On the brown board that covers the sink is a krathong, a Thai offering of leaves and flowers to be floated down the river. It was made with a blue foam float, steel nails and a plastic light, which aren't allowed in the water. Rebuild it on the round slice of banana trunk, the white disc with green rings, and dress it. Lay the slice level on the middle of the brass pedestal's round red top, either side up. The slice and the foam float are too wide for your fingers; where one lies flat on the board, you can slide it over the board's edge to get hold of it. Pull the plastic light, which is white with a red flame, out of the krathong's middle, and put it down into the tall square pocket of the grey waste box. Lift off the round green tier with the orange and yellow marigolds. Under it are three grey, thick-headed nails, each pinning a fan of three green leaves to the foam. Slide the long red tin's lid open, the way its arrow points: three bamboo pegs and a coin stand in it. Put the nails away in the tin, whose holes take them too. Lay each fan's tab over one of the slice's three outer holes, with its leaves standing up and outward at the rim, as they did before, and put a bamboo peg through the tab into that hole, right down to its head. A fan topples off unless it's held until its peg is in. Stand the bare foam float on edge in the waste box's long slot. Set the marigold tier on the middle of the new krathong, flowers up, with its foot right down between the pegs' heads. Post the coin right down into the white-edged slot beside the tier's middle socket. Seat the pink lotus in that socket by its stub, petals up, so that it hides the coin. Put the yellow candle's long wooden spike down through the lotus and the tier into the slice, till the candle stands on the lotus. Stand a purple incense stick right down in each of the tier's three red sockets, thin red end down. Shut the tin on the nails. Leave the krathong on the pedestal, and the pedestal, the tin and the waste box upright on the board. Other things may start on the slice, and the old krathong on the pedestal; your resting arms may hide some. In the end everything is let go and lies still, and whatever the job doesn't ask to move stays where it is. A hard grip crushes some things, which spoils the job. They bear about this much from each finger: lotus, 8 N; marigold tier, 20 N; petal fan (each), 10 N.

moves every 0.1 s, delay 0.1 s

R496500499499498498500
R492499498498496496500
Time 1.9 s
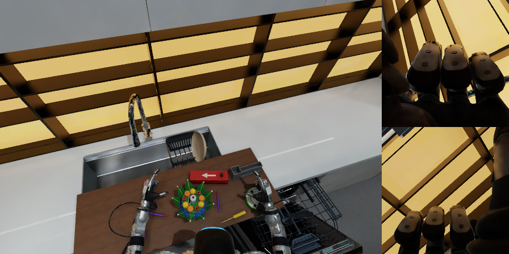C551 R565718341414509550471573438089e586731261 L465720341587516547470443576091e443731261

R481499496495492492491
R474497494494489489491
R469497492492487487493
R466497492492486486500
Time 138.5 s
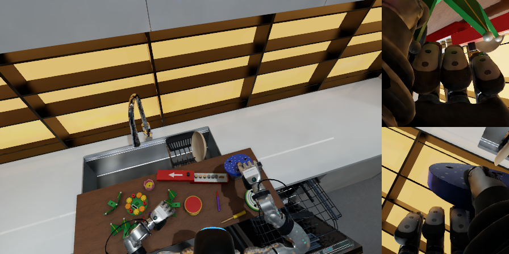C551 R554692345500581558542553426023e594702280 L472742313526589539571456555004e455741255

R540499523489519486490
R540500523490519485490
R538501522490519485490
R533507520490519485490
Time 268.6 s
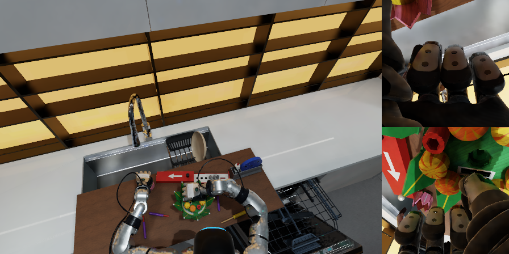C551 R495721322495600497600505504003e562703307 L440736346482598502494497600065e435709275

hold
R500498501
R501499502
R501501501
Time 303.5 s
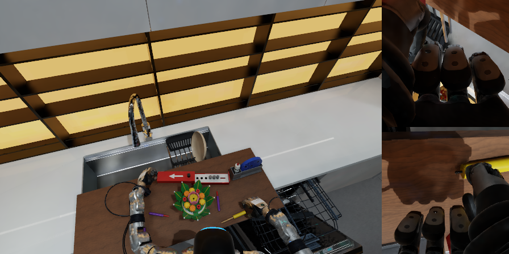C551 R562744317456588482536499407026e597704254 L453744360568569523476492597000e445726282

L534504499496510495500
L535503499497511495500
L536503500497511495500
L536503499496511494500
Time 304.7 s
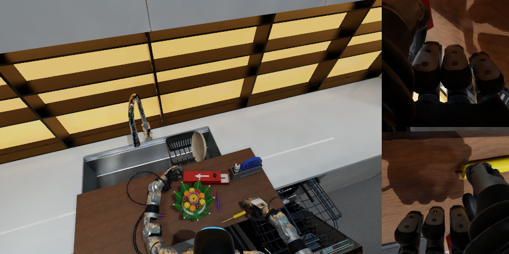C551 R562744317456588482536499407026e597704254 L487744360582556489512503599000e455727291

L518504498498505498500
L517503499498504499500
L514503499498503499500
L513503499
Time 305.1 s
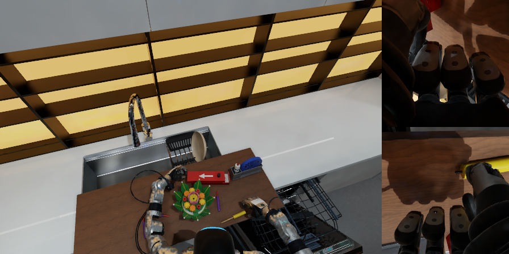C551 R562744317456588482536499407026e597704254 L492744360583554484516504599000e457727293

L511503499
L511502499
L512501499
L511501499
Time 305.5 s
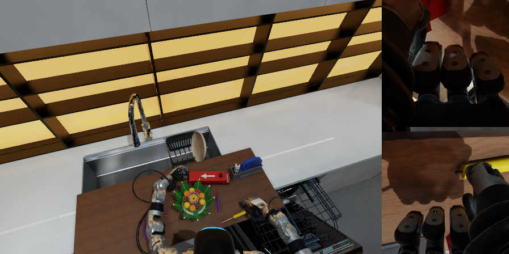C551 R562744317456588482536499407026e597704254 L494744360583553483517505598000e458727294

L509502499
L508502499
L507502499
L506502499
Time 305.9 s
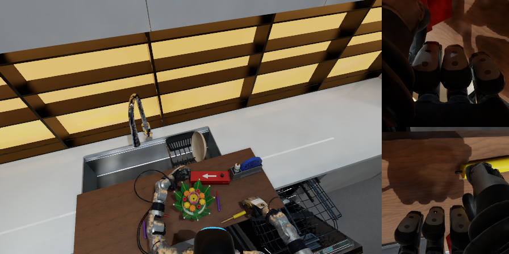C551 R562744317456588482536499407026e597704254 L496744360583553483517505598000e459727294

L505502499
L505502499
L503501499
L502501499
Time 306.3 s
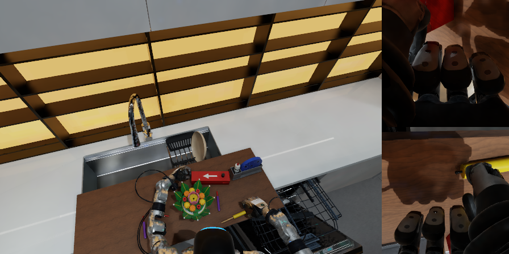C551 R562744317456588482536499407026e597704254 L497744360583553483517505598000e459728294

L502500500
hold
hold
hold
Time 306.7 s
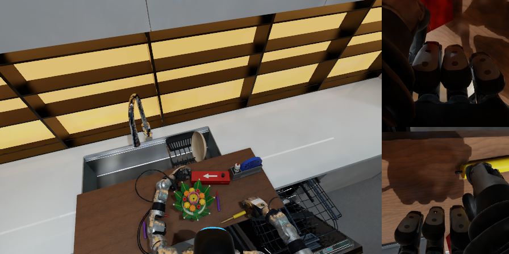C551 R562744317456588482536499407026e597705254 L497745360583554483517505598000e459728294

R499501499 L497500499
R498503499 L493499499
R495507498 L484497496500500501514
R493511497 L474495495501499501507
R493512497500499500496 L466492488502499503500
R494512497 L466490481502499504500
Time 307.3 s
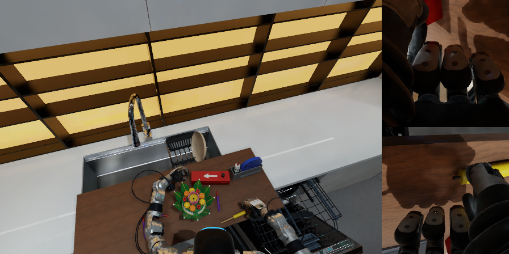C551 R561746317456588482536499407026e597706254 L492744358581556482518506598006e456727292

R495509497 L473489482502499504500
R496507498499500500495 L475488480503499504508
R496506498500500500495 L472488477503499505508
R496506498 L468487473504499506500
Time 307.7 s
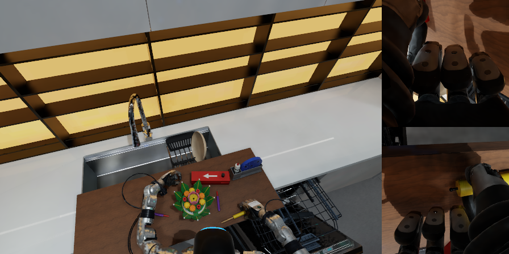C551 R559749316456588482536499407022e597707254 L482743351577561482518505598007e449727285

R497504498 L480488483503499503500
R498503499 L480488483503499504507
R498501499 L474489479503498505507
R499502499 L467489473503498507500
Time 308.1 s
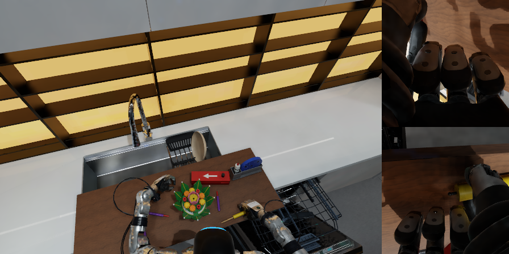C551 R559750316456588482536499407021e596708254 L474740343573567483518504598012e443726277

R499502499 L479488483504499504500
R499502499499500500481 L479486484504499504507e493496482
R499502498499500500481 L474488479504499506506e493495478
R500501499499500500489 L466488473504498508500
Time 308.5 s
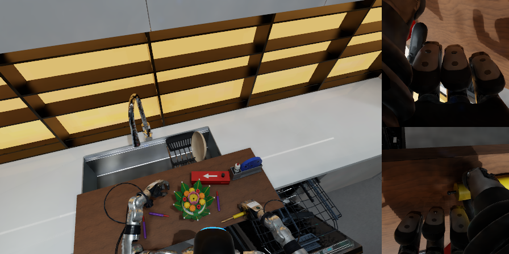C551 R558751316456588482536499407014e596708254 L467738335569571485518504598016e439724270

R500501499500500500489 L475488483504498506500
R500501499500500500489 L477487483504499505507
L473488478504499507507
L467488472504499509500
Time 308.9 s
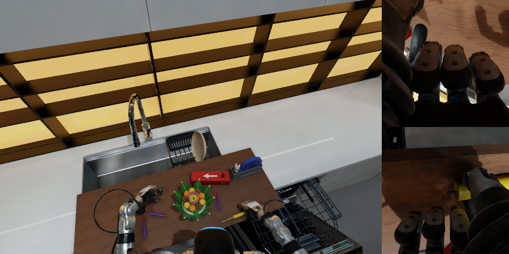C551 R558751316456588482536499407014e596708254 L459736327563576487518502598021e437722262

L477488483504499506500
L477493483504499506500
L472501478503498506500
L475503481502498506500
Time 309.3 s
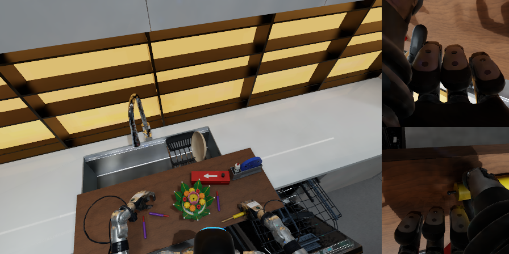C551 R558751316456588482536499407014e596708254 L451735320557581489518501598022e436721256

L482512489502498504500
L487522493501498504500
L488525493500498503500
R500497499 L492523494499499502500
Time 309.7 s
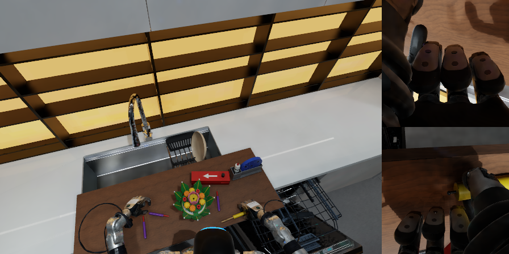C551 R558751316456588482536499407014e596708254 L447740316555583492518498598022e437723252

R500494499 L493520496
R500493499 L494515497
R500489501 L494509497499498502500
R499487502 L495504497
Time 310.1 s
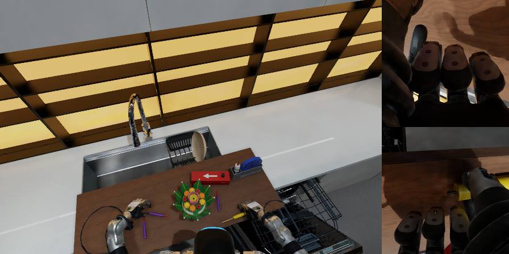C551 R559750315456588481536498407014e596708254 L446746315554584492518498598022e439725252

R499486502 L495501497
R500487502 L496500497
R500490502 L495500497
R500490502 L495501497
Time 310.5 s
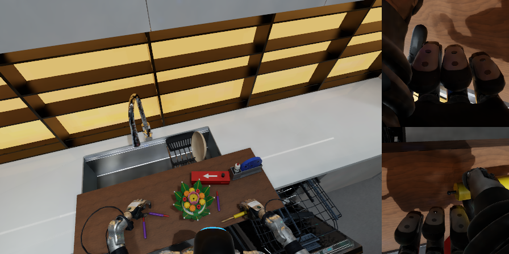C551 R559747315456588481536498407014e597706254 L446746315553584492518498598022e439725252

R499489501 L495499499
R500489501 L496499500
R500492501 L498500500
R500495502 L499500500
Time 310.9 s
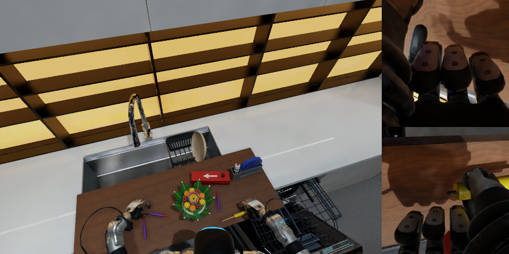C551 R559745315456588482536498407014e597706253 L445747315553584492517499599022e439725252

R499496502
R499497501
R499497501
R500497501
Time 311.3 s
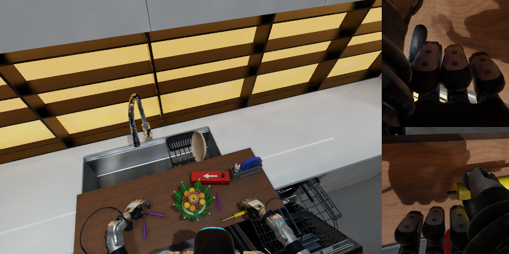C551 R559744315456588482536498407014e597705253 L445747315553584492517499599022e439725252

R500498501
hold
hold
hold
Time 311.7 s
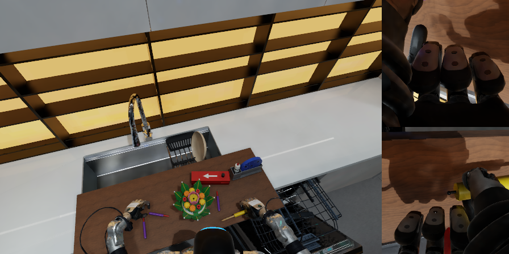C551 R558743316456588482536499407014e597705253 L445747315553584492517499599022e439725252

R499499499502498501490
R497498499504497502490
R494497498510495504490
R493497497514493506490
R491496496518491507490
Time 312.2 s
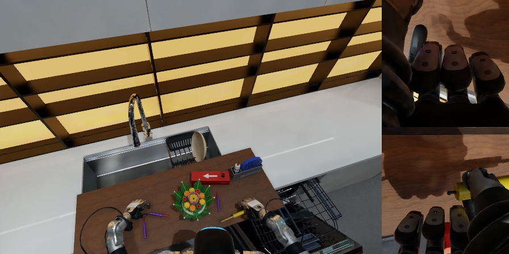C551 R556742315453587486540507409014e596707252 L445747315553584492517499599022e439725252

R490495495519489507490
R489496494519489507490
R489496493519489507490
R488497493518489507490
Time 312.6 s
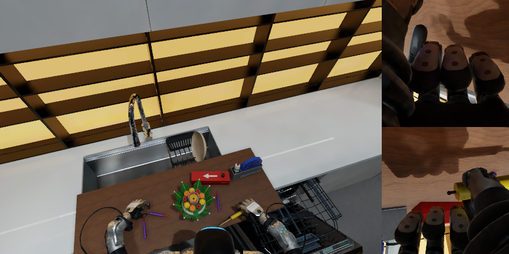C551 R553740313446584500549532419014e594713248 L445747315553584492517499599022e439725252

R487498492518488507490
R486498492518488508490
R486499491517488508490
R486499491517488508490
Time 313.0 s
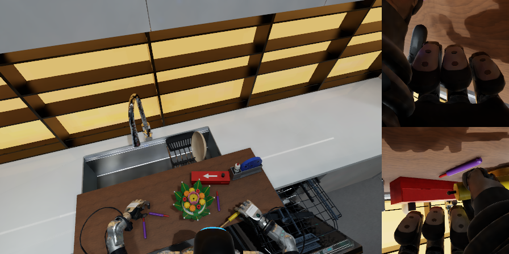C551 R549738312438577512554554436014e591719247 L445747315553584492517499599022e439725252

R486499491517488508490
R486499491517488508490
R486498490517488508490
R484489494518490506490
